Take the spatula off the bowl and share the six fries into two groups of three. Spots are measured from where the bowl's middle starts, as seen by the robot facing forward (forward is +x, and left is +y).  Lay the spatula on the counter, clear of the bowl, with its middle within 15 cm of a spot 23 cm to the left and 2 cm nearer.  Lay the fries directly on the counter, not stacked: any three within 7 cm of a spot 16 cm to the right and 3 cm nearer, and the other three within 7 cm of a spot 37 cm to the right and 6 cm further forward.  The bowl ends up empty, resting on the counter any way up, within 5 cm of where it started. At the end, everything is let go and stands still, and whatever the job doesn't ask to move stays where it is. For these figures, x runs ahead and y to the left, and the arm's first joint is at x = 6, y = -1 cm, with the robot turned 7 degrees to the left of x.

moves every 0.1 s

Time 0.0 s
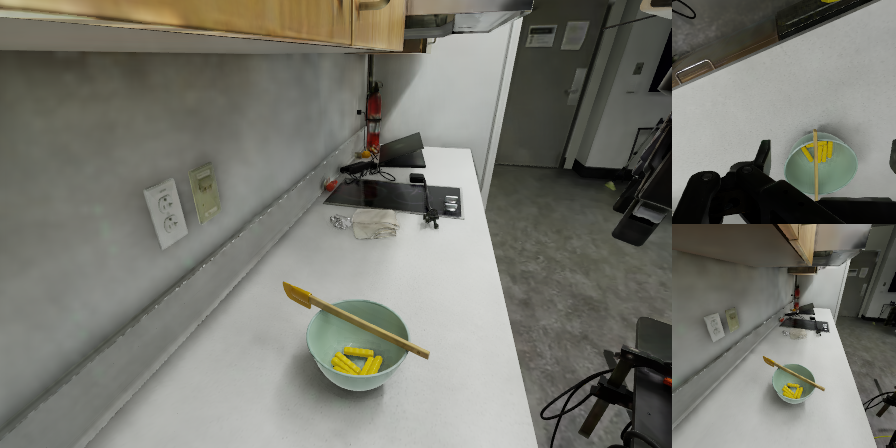C526 R569538320482598507437494423082e692463271

R490509507500500500464
R479517513501499500464
R469525519501499500466
R475523517501499499474
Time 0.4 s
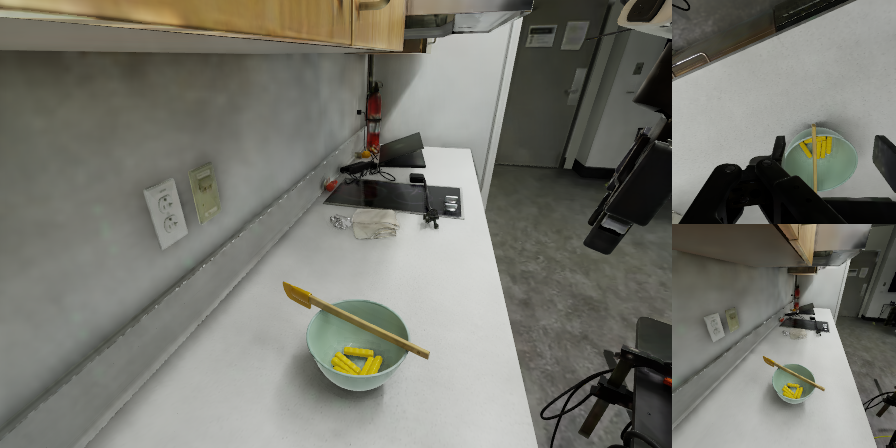C526 R564542322481598508437493423059e688460273

R472525520501499499483
R469523522502498499491
R464523525503497500500
R471517520502497499500
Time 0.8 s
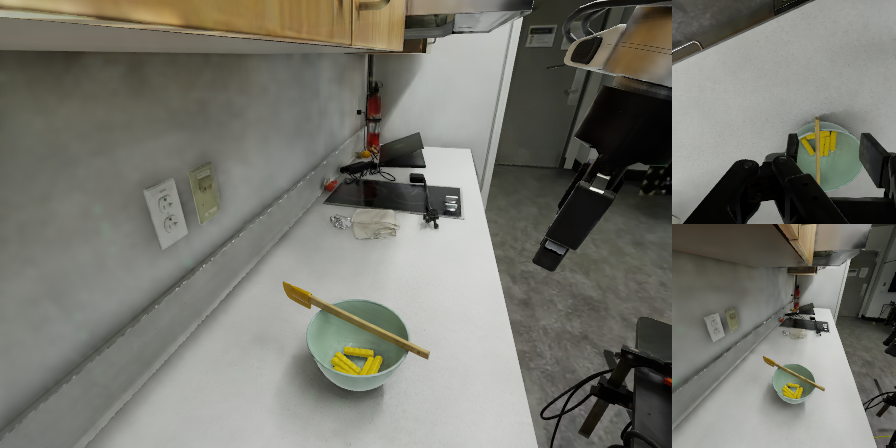C526 R557550327480598508437494423046e677454278

R469519520502497499500
R467520522502497499500
R462523524503497500500
R470518519502498500500
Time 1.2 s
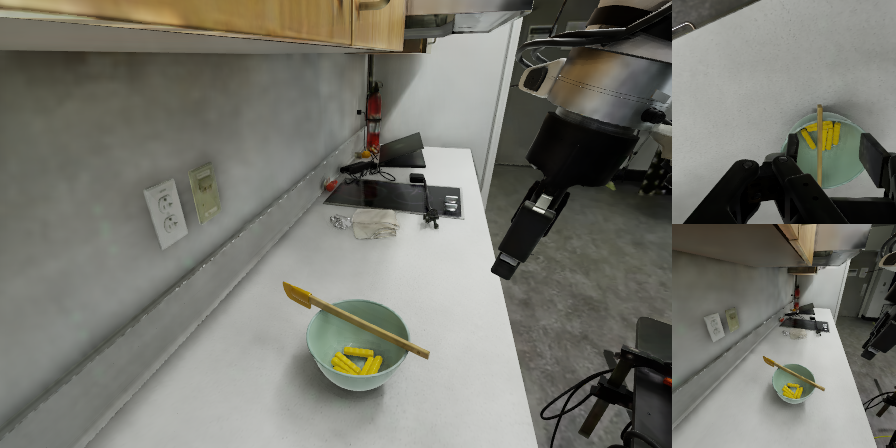C526 R549556332480598510438495422046e666450284

R468520520
R466521521502498500500
R462524524502498500500
R469519519
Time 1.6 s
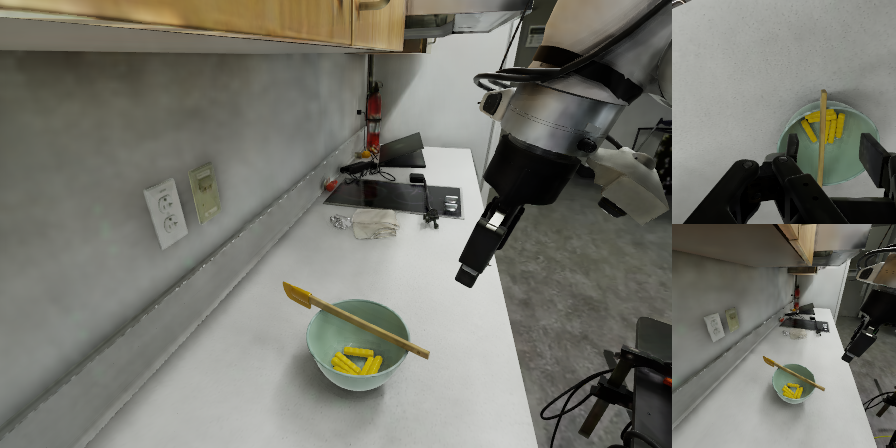C526 R542562337480597511440496420046e654448290

R467521519501499500500
R465522521
R461524523502500500500
R468519518
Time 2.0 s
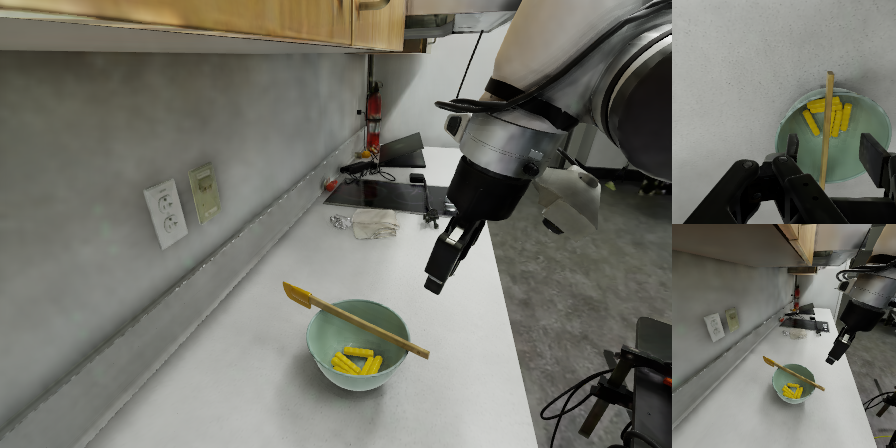C526 R534569342480597512441498419046e644449299

R466521518
R464522519501500501500
R460525522
R467520518
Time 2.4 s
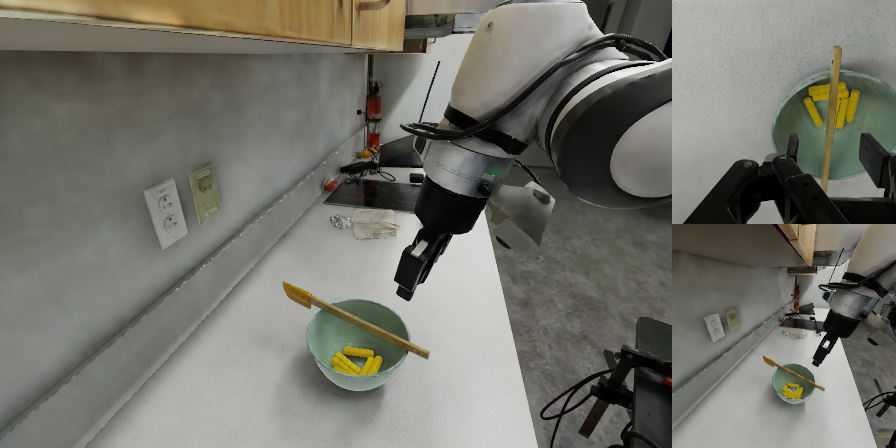C526 R526575347480597512442499419046e634451307

R465521518501500501500
R463522519
R461522520
R466519517
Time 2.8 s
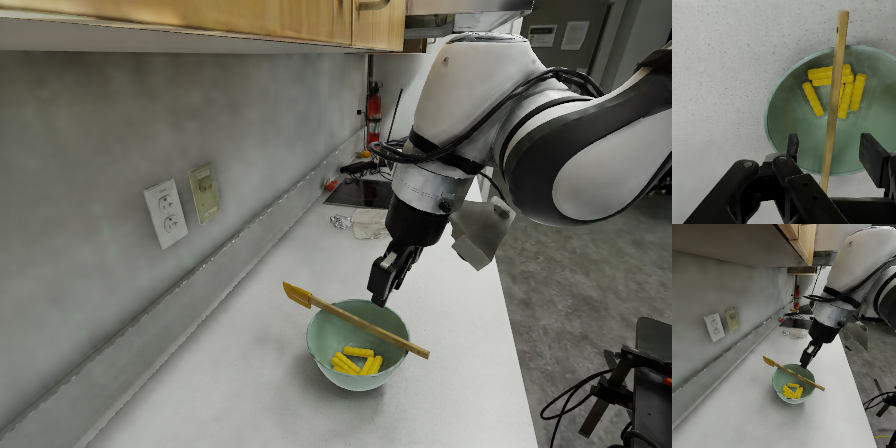C526 R518581351480597513442499418046e625455315

R468518515501500501500
R471515512
R473512510
R475510509
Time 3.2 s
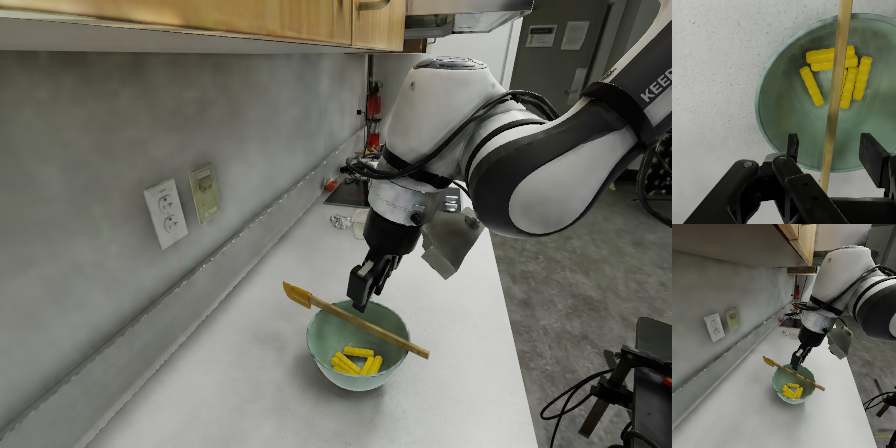C526 R512586354480597512443499418046e619459321

R478508509
R482507508502500501500
R484506508
R486505507
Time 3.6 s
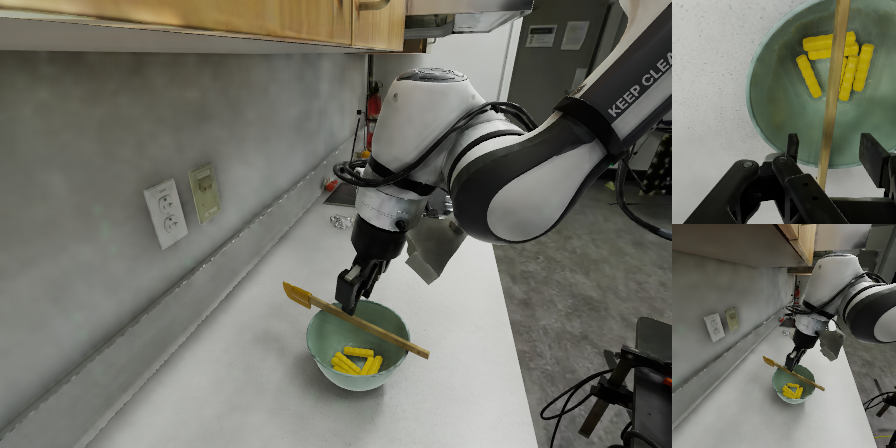C526 R508589355480597513443499418046e615461323

R486504507
R486504507
R489502506
R491501505
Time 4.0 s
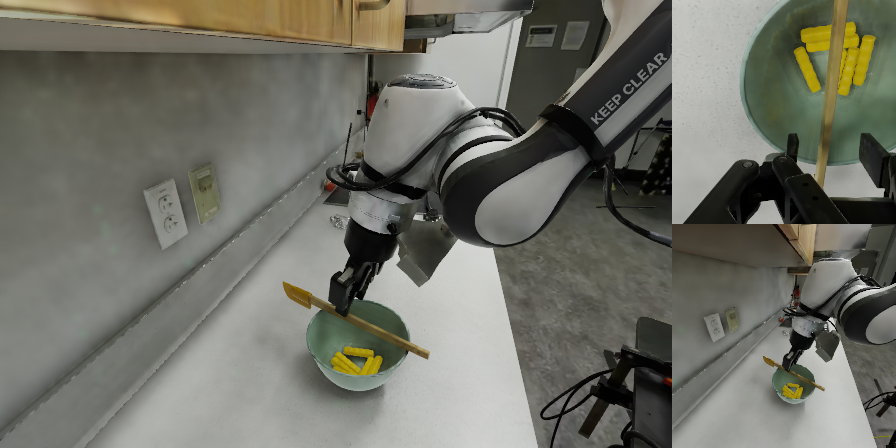C526 R505590356479597512444499417046e614463324

R494500504
R495499504
R496499504
R496498504
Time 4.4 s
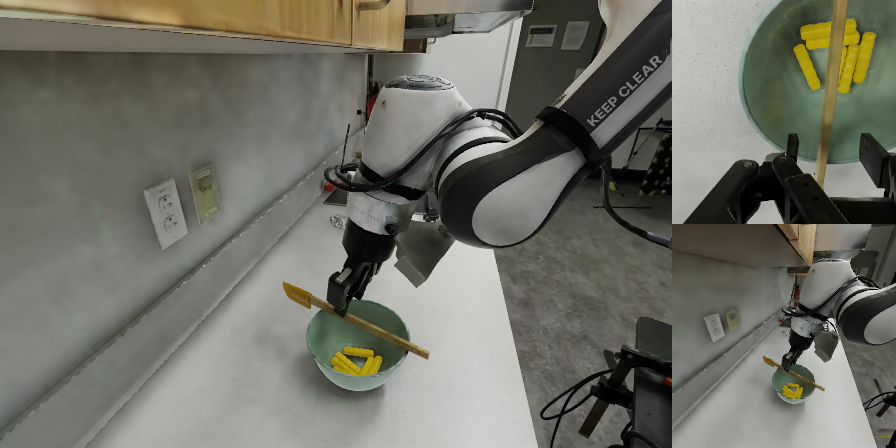C526 R505590356479597513443499418046e613463325

R496499503
R497500502
hold
hold
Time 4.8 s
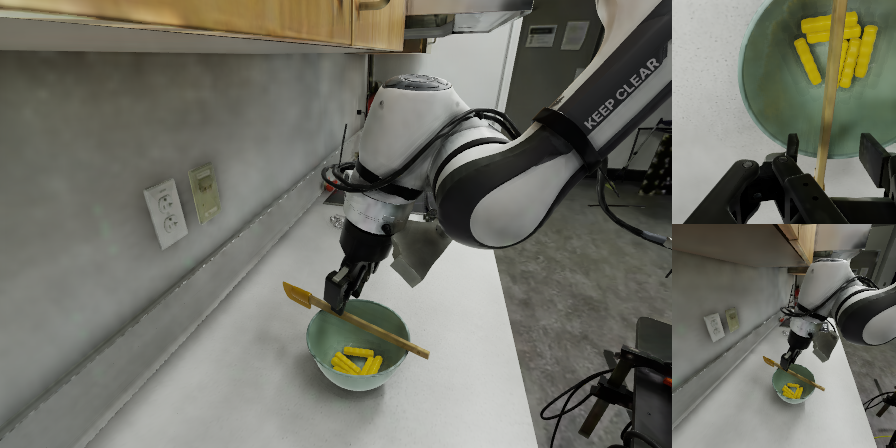C526 R504590357479597514443500418046e612464325

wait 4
R497507500
R494516501
R490524502
R487529503
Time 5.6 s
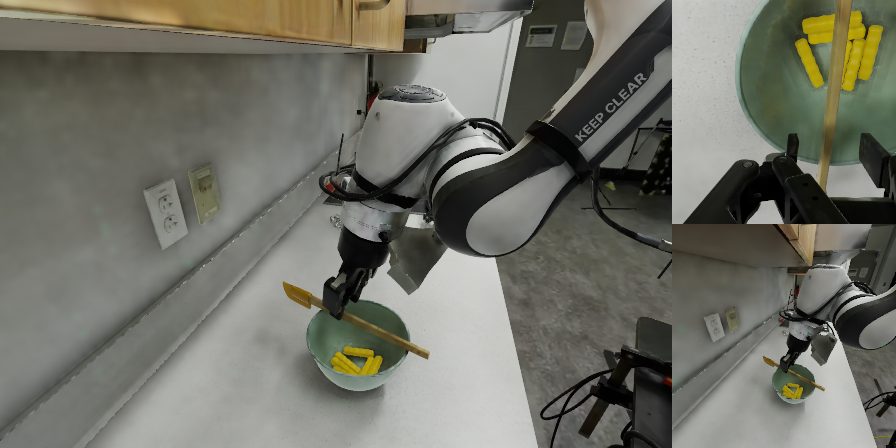C526 R503594357480597515443500418046e610466325

R489523502500500501460
R491514502500500501460
R494506501500500501460
R496500501500500501465
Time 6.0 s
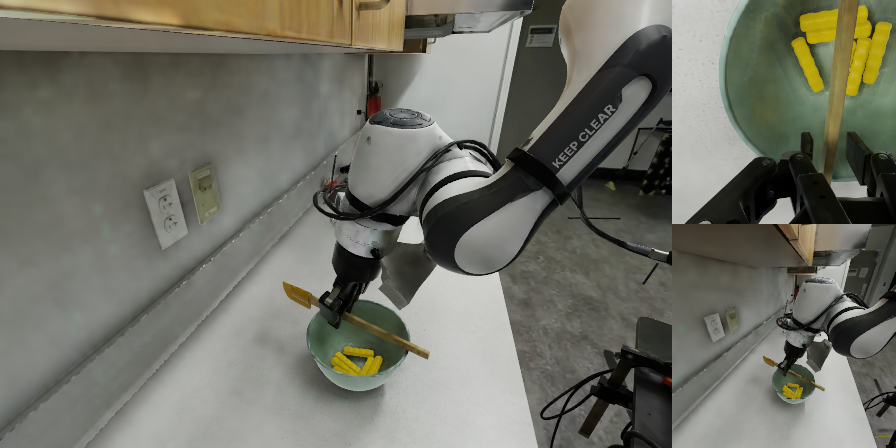C526 R501599358480597514443500418023e607469327

R498497501501500501473
R499498501501500501482
R500499500500500501489
R501499499500500500492
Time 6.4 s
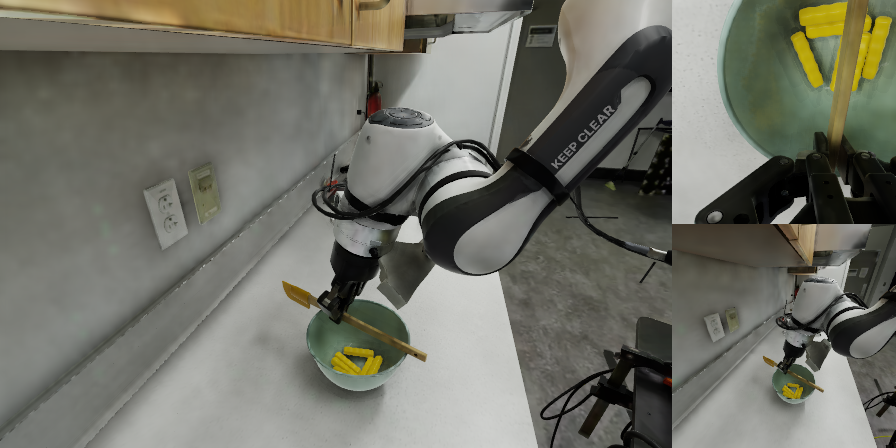C526 R500598358479597515443500418008e607469327

R501499499500500500492
R501499499500500500492
R501499500
R501499500
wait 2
R502486498
R503473497
R499472490
R498476484
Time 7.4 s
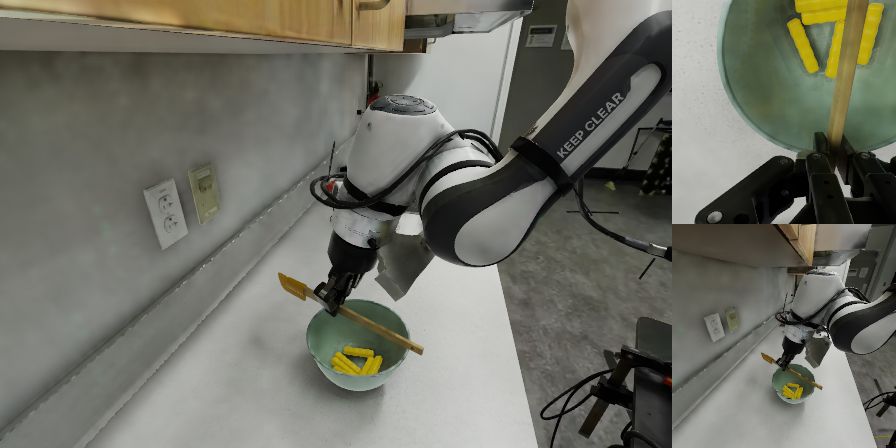C526 R498593358476596516443500418008e608468326

R500485480
R501493480498501497492
R502497482498501497492
R502498485498501497492
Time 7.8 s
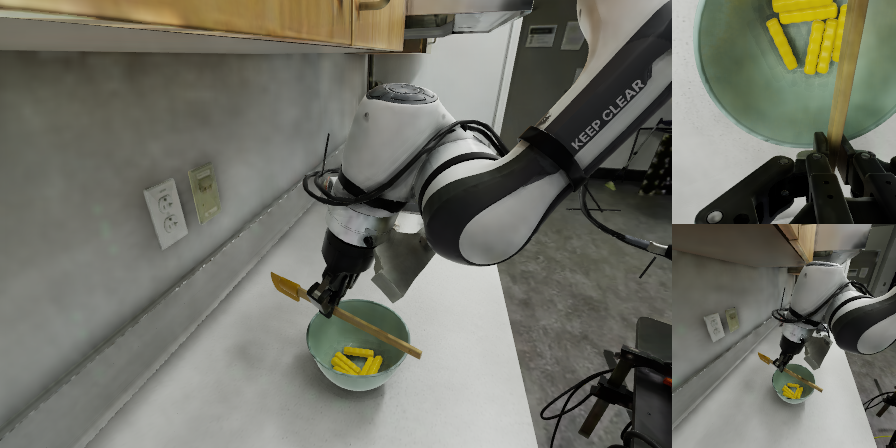C526 R496591353476596516444500417008e608466324

R502497488498501497492
R501496488498501497492
R500496489499501497492
R501496490499502497492
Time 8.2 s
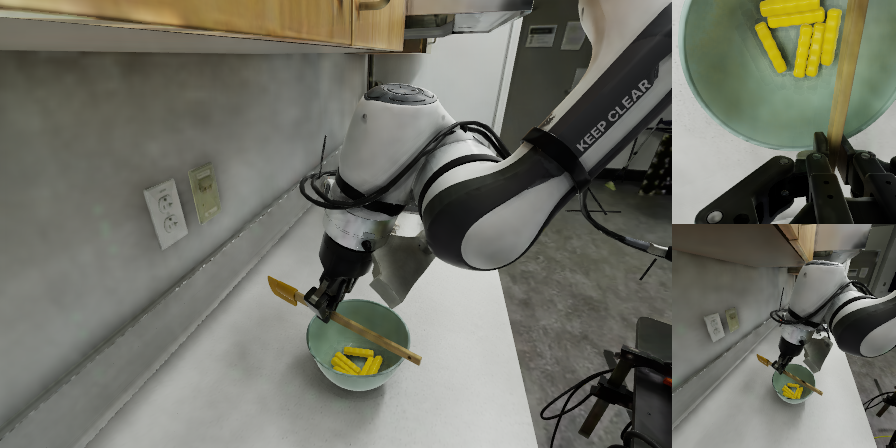C526 R496591350476596515444499417008e608466323

R502496493499502497492
R503496496499501497492
R503496499499501497492
R504496499499501497492
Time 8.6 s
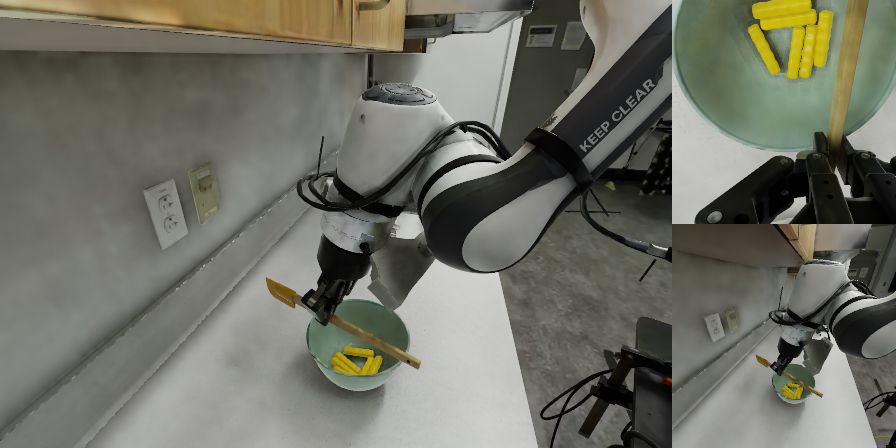C526 R495591349476596515444499417008e608466323

R504497499499501497492
R503497498
R502497498
R501499499
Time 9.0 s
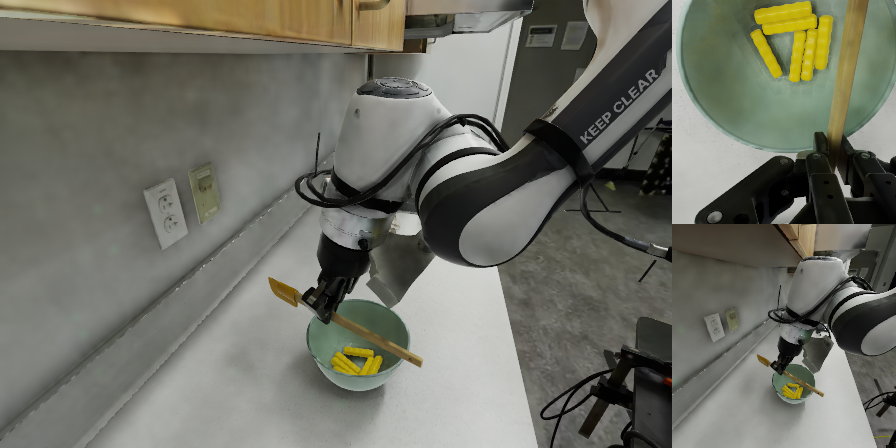C526 R496590349478596515442500418008e608466322

hold
hold
hold
hold
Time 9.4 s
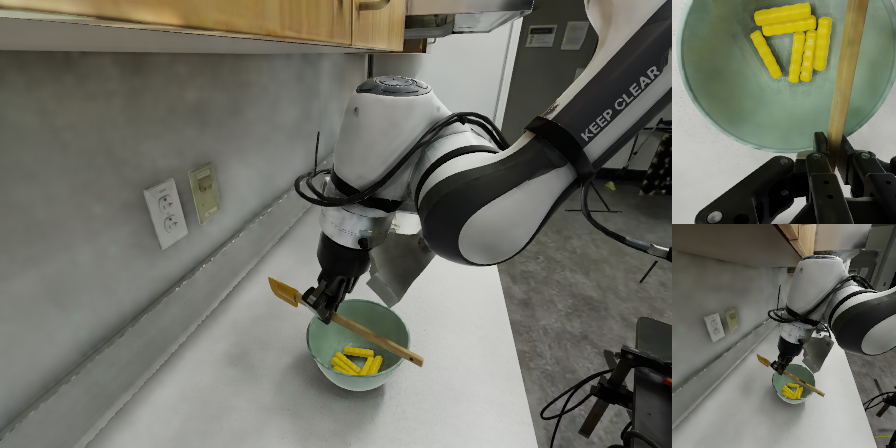C526 R496590349479597515443500418008e608466322

hold
hold
hold
hold
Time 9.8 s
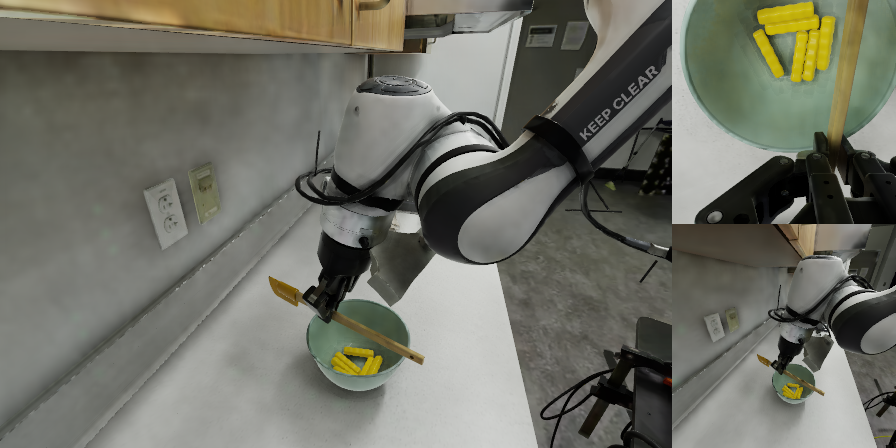C526 R496590349479597515443500418008e608466322

hold
R491501486
R483501474501500501492
R475501463
R477502469
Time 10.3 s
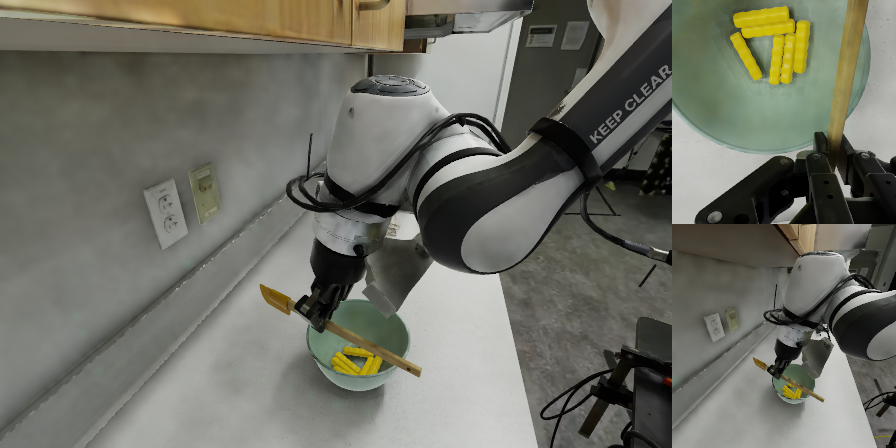C526 R493589342478597514445499417008e607466321

R475506469502502501492
R473510472503502502492
R471514471504503502492
R475513478504503502492
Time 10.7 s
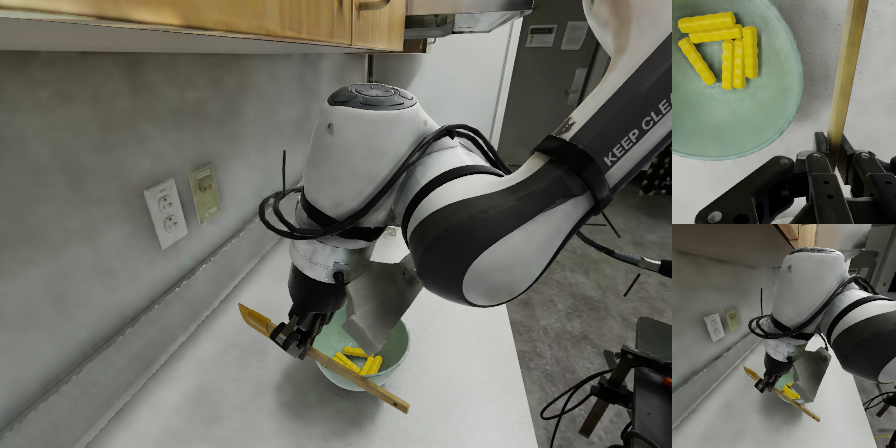C526 R487591331477596514445498417008e603468318

R475518478503502502492
R475523479503502502492
R473528477504502502492
R476524483504502502492
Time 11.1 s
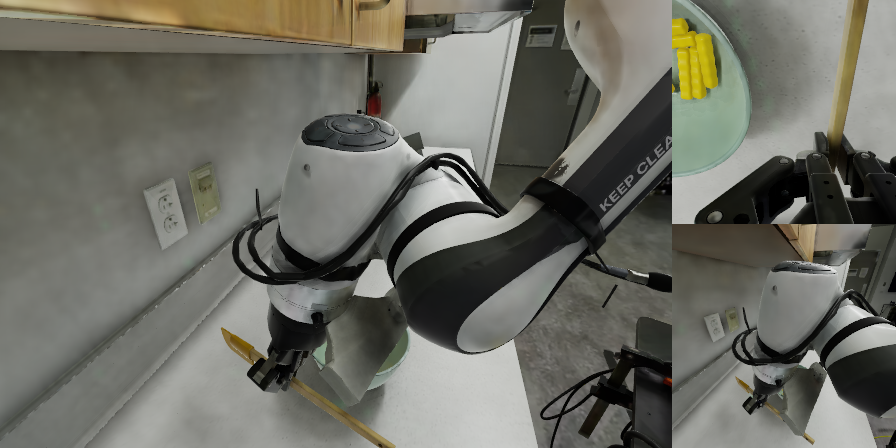C526 R482596323476596514445499417008e598473315

R475528481504502502492
R474530481503502503492
R473532480503502503492
R476529483503502503492
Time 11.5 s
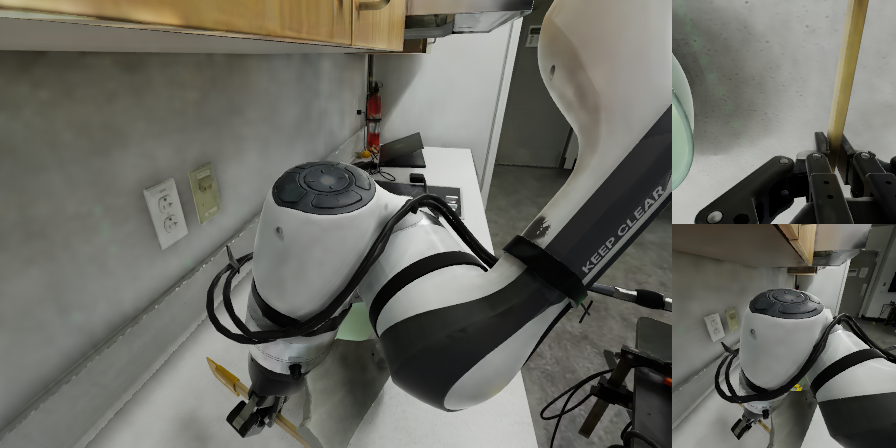C526 R478604317477596515444500417008e592478313

R477527486503502504492
R480524491503502504492
R481522493503501504492
R483519495503501504492
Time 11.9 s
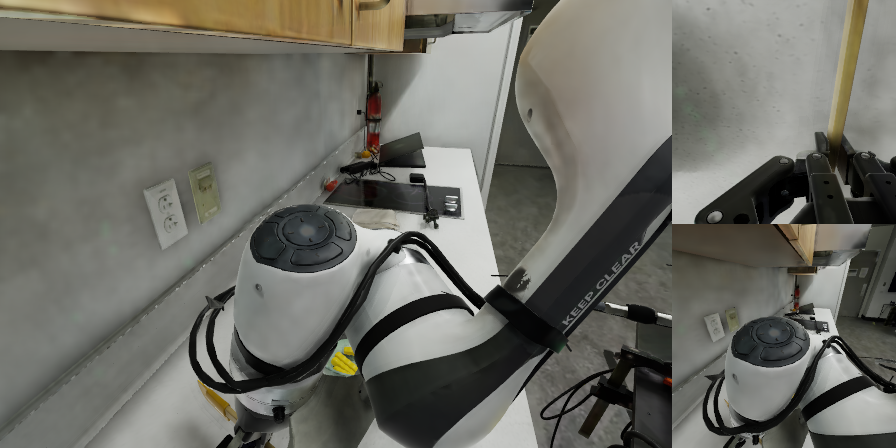C526 R475610313477596516444500417008e587484311

R484517495503501504492
R486512497503501504492
R488511498503501504492
R489511500502501504492
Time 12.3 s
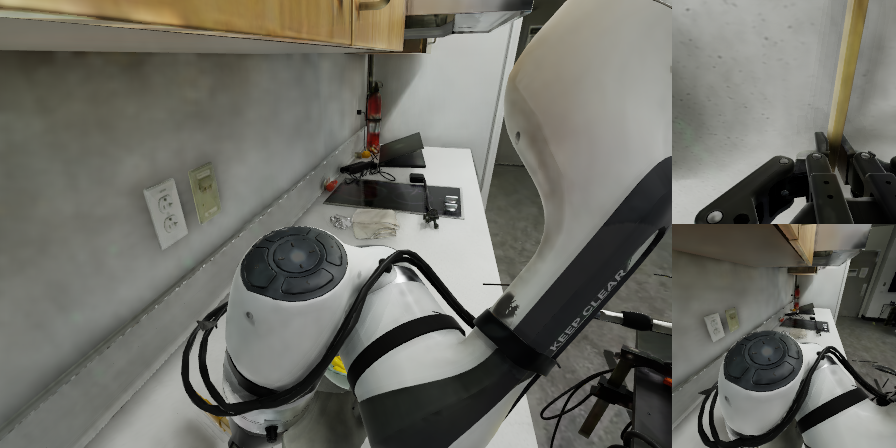C526 R474613312477596516444501417007e585486310

R490512500502501504492
R491513500502501504492
R491512500502501504492
R491509500502501504492
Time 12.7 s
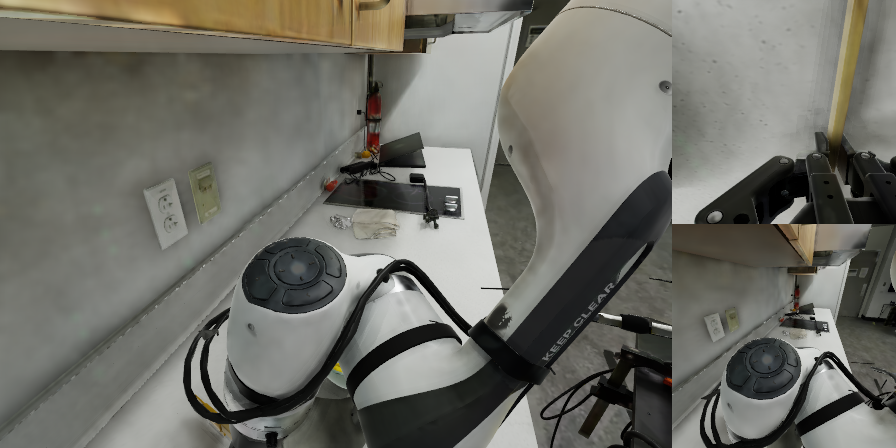C526 R473616312477596516444500417007e584488310

R491506500502501504492
R491504500503501504540
R492503500503501504540
R494504499502501503540
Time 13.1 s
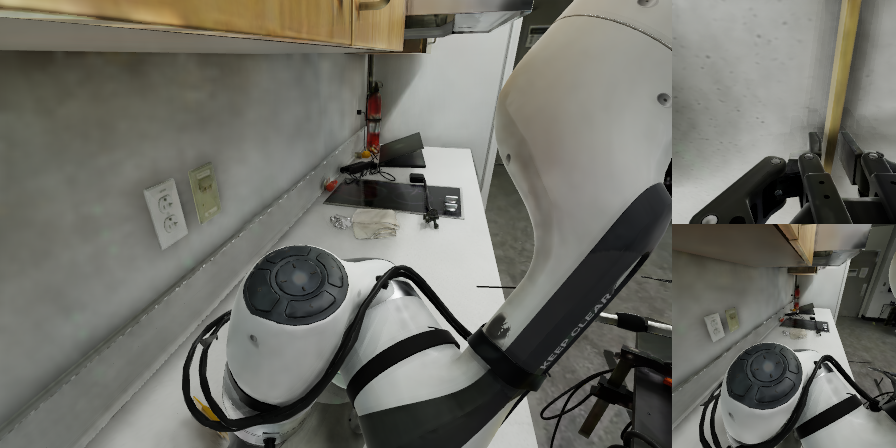C526 R472616312475595518443500418020e584489309

R496504499501500502533
R498503500500500501526
R499501502500500500518
R500500502500500500510
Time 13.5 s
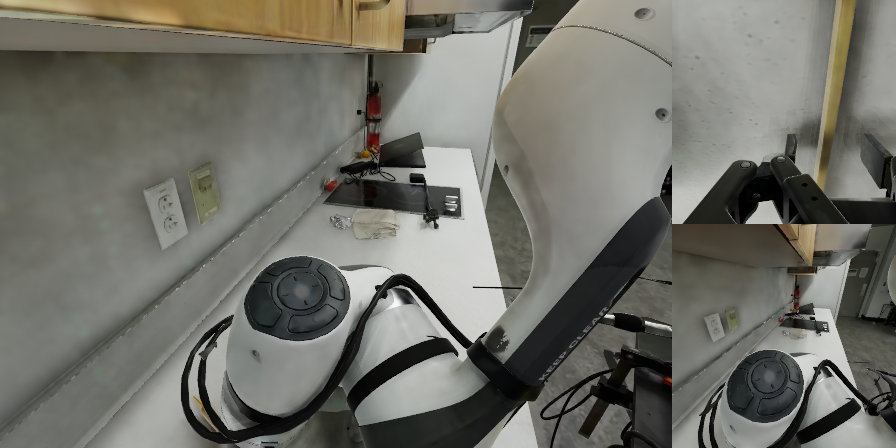C526 R471618311473595518443500418049e583490308

hold
hold
hold
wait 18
R505478503499500499500
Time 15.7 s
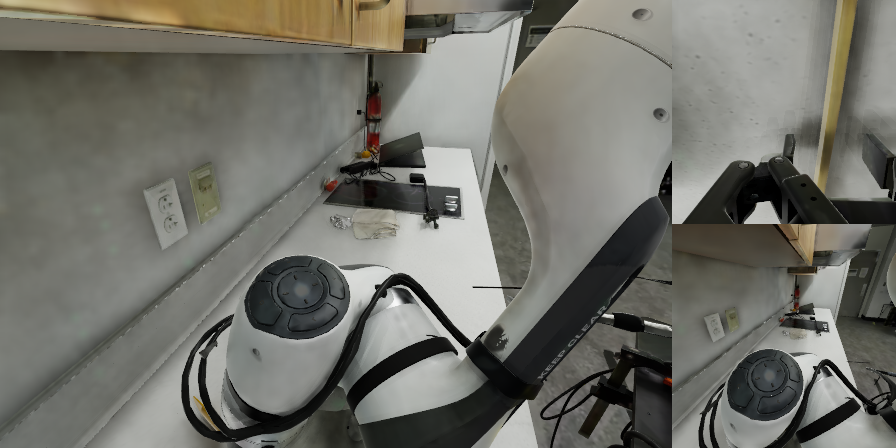C526 R471617311473595518443500418050e584489309

R508458507
R519443517496500498500
R531436527494501497500
R543439534491501496500
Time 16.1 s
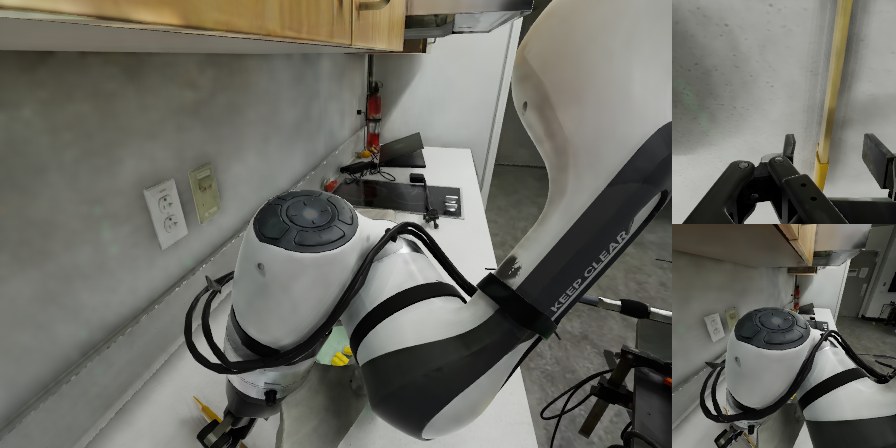C526 R472604316472595514443495418050e590482313

R551444538490500495500
R553459536491500495493
R552472533492500495493
R548482528492500495494
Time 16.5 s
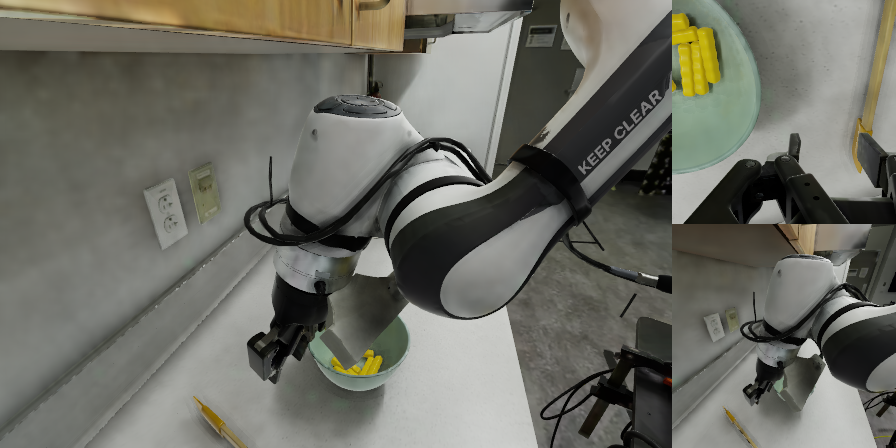C526 R484592329474596506442490419043e602471321

R545490526492500496500
R543493527492500496500
R541495528493500497500
R539497529493500497500
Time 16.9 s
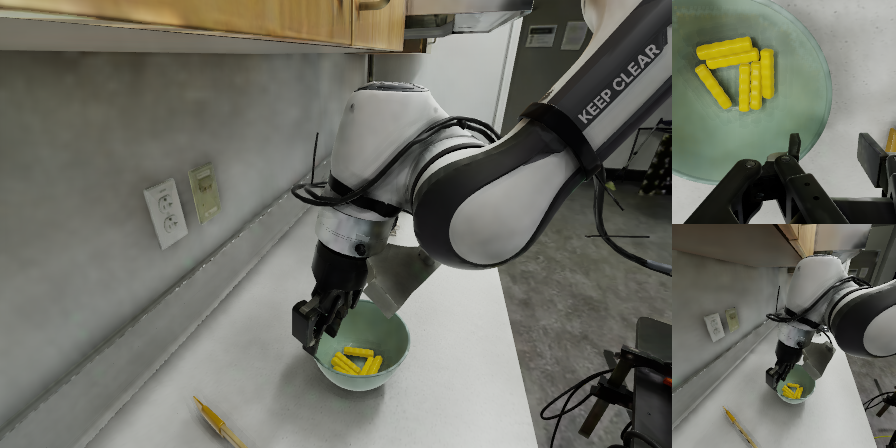C526 R496591338477597500442486420043e609466325

R539499530492500497500
R536500528492500498500
R527514520491500498500
R517525510491500498500
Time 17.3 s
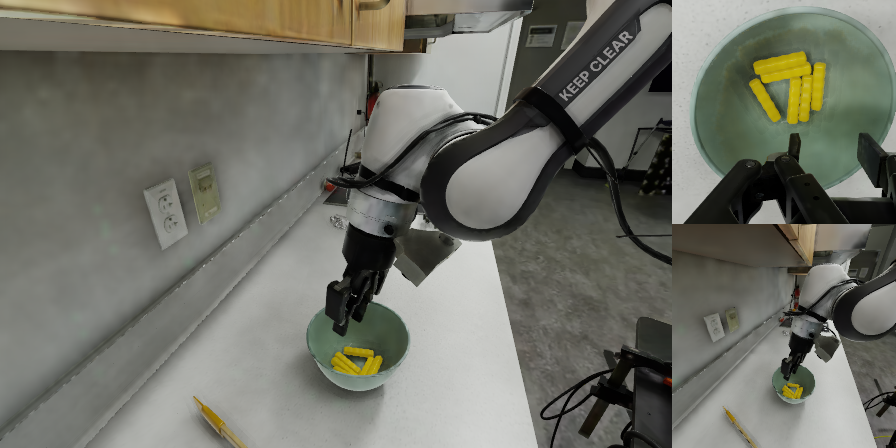C526 R506593348479598493441482421043e613465329

R509533502491500498500
R500527496492500499500
R493526495494500500500
R488522496496500501500
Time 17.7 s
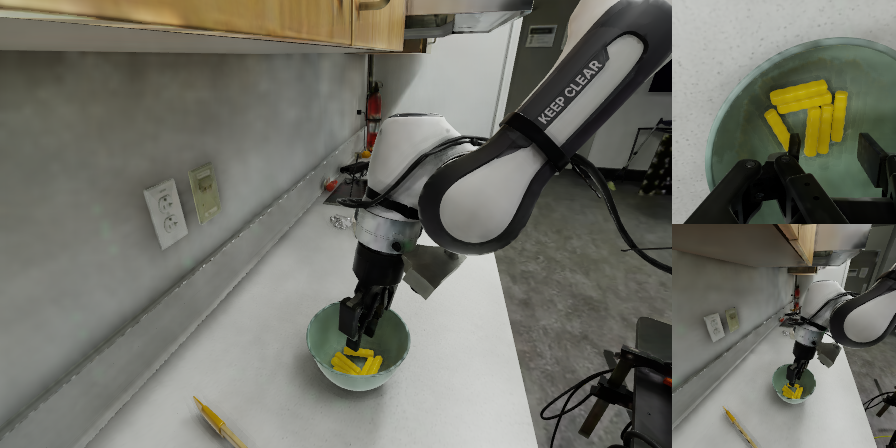C526 R510602347482598488441480422043e612468333

R485520497497500502500
R484518498497500502500
R484517499
R485515501
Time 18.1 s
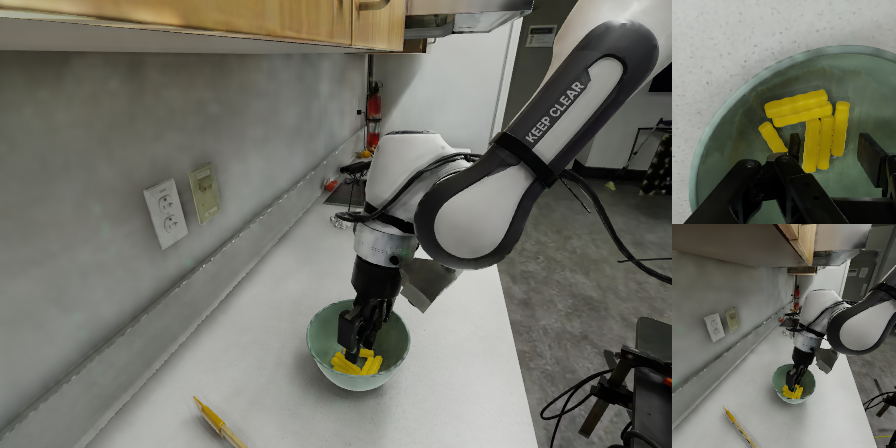C526 R509607345482597485441478422043e610471335

R485513502
R486512503
R486512503
R487512504
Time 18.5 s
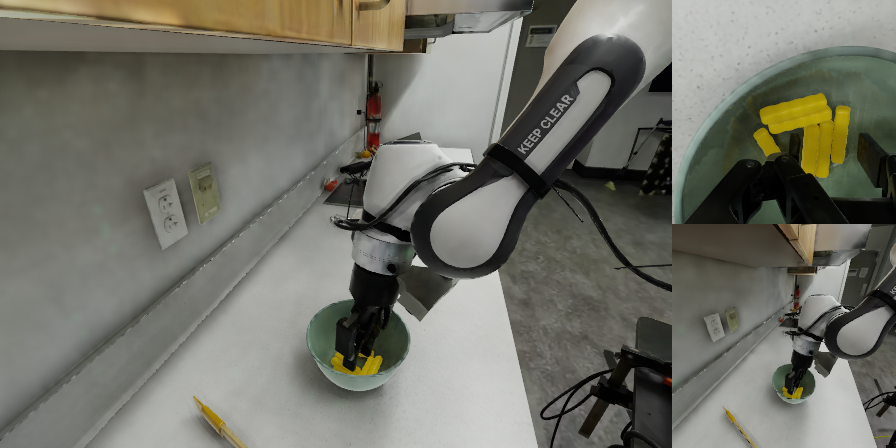C526 R508610344482597484441477422043e608473337

R487509504
R488507505
R489505506
R489503506
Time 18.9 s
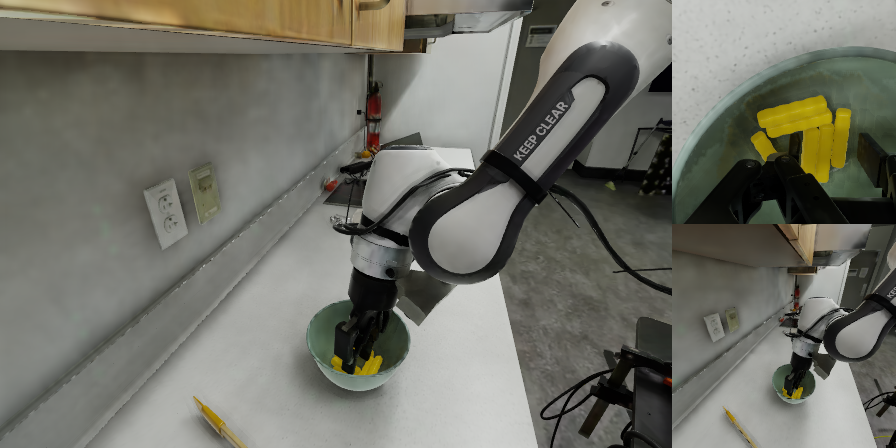C526 R508611344482597484441476422043e607474337

R489503506
R490503505
R493503503
R496502501
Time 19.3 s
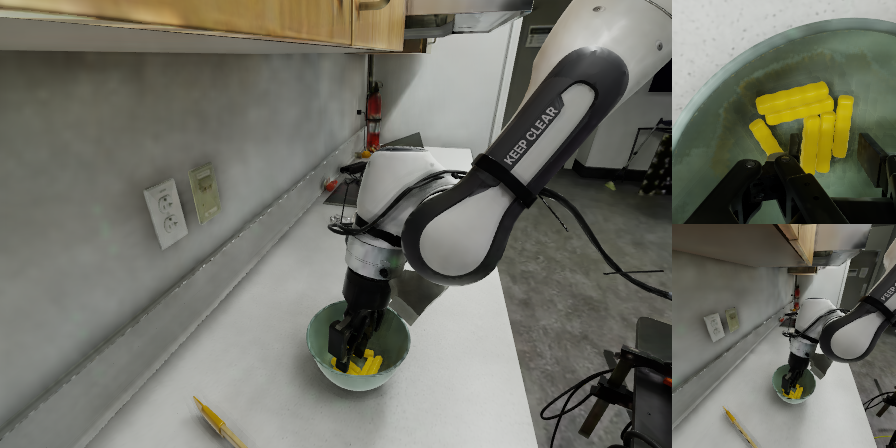C526 R505612346481597485442477422043e606475337

hold
hold
R501499499
R502498499
R502498499
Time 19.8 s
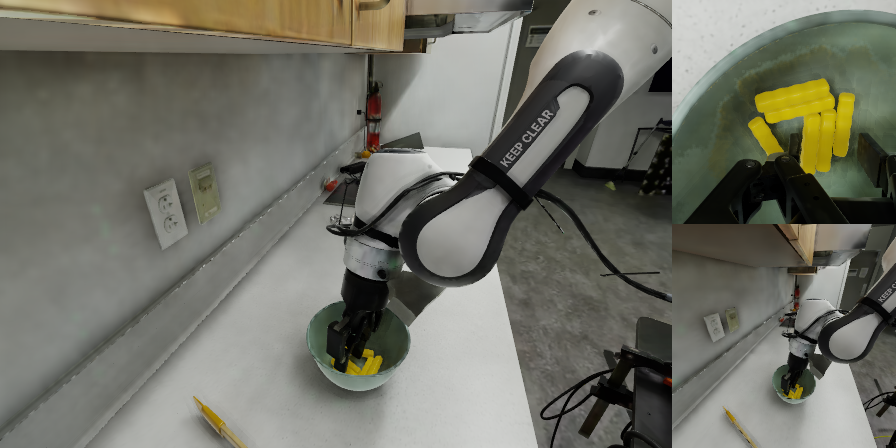C526 R505612346481597485442477422043e605475337

R502498499
R502498499
R502498499
R502499499
